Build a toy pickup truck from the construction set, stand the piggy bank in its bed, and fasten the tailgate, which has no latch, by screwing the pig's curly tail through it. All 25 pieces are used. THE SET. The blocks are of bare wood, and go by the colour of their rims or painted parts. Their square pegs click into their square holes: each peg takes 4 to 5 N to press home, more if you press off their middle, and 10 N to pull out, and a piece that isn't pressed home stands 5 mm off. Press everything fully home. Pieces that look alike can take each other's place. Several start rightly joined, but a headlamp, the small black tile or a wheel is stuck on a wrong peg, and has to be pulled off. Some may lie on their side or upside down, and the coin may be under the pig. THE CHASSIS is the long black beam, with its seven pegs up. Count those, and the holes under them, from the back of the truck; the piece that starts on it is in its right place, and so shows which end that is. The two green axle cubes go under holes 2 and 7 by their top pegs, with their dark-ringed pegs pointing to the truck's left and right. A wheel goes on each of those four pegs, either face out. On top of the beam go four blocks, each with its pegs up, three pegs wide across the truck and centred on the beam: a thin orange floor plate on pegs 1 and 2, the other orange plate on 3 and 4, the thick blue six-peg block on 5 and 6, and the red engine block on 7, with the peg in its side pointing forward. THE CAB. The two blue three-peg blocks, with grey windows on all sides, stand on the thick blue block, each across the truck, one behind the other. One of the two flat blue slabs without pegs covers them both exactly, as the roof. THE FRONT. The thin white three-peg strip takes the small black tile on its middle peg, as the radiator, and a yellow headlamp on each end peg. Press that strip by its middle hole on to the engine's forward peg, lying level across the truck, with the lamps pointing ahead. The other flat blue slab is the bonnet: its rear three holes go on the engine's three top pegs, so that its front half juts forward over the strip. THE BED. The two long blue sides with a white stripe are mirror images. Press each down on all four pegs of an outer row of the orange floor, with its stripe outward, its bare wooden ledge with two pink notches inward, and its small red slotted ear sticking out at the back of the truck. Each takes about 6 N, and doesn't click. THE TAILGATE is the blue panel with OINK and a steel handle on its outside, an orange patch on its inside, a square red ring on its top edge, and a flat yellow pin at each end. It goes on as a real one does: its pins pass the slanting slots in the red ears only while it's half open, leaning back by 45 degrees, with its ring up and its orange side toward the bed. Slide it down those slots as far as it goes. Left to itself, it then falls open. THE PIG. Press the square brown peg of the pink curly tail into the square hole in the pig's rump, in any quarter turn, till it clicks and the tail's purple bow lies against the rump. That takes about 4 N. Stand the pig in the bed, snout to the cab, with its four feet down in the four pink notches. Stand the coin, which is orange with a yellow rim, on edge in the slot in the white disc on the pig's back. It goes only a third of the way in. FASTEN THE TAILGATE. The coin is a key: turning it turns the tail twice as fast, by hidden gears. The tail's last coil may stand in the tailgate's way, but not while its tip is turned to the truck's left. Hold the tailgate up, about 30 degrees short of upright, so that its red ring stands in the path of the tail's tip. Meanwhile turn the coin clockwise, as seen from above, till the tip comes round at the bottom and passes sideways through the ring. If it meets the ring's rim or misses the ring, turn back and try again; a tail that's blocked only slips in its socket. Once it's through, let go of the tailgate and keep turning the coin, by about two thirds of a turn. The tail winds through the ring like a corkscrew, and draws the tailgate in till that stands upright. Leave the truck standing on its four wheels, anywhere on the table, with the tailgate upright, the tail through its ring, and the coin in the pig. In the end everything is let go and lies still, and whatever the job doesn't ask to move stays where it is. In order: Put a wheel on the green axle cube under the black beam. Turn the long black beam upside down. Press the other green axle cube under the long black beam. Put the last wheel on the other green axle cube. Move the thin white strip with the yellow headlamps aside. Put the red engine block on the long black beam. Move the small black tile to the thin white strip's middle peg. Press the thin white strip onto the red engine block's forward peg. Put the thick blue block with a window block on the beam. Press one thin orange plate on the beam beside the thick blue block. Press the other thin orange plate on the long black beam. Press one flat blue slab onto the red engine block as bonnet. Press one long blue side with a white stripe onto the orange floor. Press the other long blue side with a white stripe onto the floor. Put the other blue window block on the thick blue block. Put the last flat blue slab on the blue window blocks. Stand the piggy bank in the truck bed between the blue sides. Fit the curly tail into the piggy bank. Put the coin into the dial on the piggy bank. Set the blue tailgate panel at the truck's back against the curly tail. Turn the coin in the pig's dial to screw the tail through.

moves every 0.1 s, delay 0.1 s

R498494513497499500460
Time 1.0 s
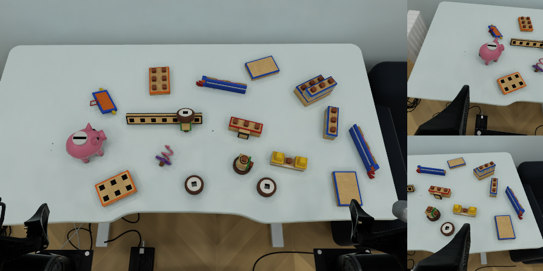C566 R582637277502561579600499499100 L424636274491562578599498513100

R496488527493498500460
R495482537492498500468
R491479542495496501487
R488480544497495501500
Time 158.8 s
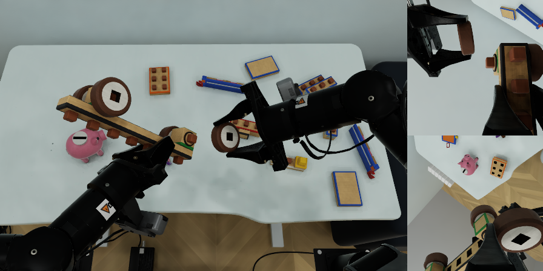C566 R511617302423564505538552424051 L487616300556535575430568520031

R491476492494506511490 L498498500
R493480494496505509490 L497498500
R491486496497504508490 L497498501
R489491497498504507490 L497498501
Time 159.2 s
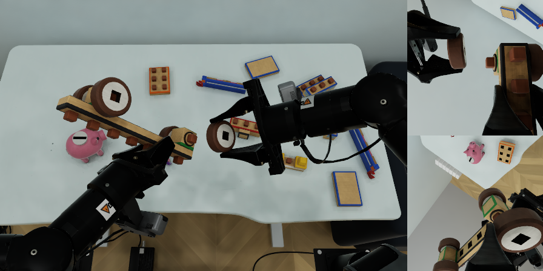C566 R508611300418557506529550419051 L487616300556535575430568520031

R488494498498504506490 L497498501
R489494499498504506490 L497498501
R490494500498504506490 L497498501
R490494499498503506490 L497498501
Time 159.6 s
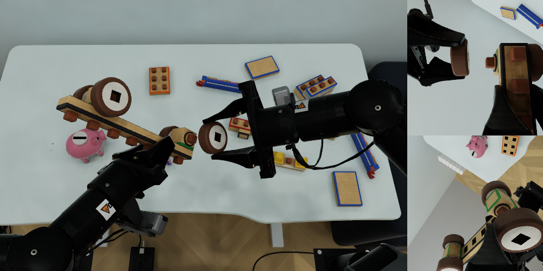C566 R505611300415553507524549416051 L487616300556535575430568520031

R490494499498503505490 L498498501
R493495500499503504490
R496496501500502503490
R499497501
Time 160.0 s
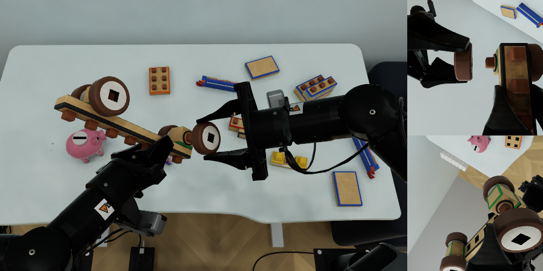C566 R503610299414550508520548415051 L486615300555534576430568520031

R499496501
R499496501
R500496501
R500496501
R499496501
R499496501
R500496501
R500496501
R499496501
R499496501
R500496501
R500496501
R499496501
R499496501
R500496501
R500496501
R499496501
R500496501
R500496501
R500496501
R499496501
R499496501
R498499502
R496501502502500500490
R494503503
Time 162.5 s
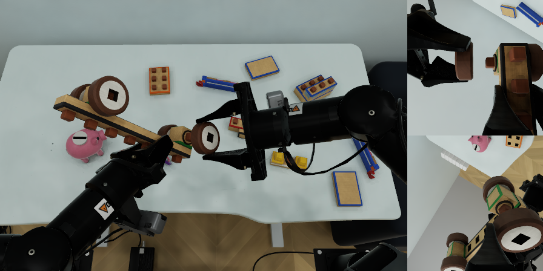C566 R503610299413550508520548415051 L486615300555534576430568520031

R493504504
R493504506503500500490
R494503505
R495501504
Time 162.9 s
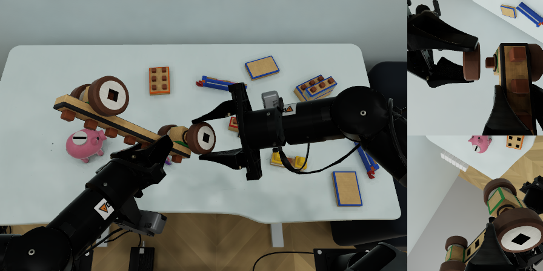C566 R501612300414550508521550416051 L486615300555534576430568520031

R497500503
R498499502
R498499502
R498499502
R498499502
R499499502
R499498501
R499499501
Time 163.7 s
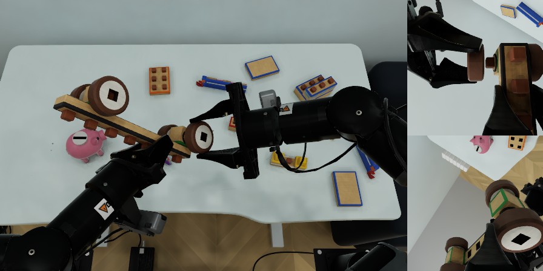C566 R500612301414550508521550416051 L486615300555534576430568520031

hold
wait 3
R498500501
R497502501
R496503501
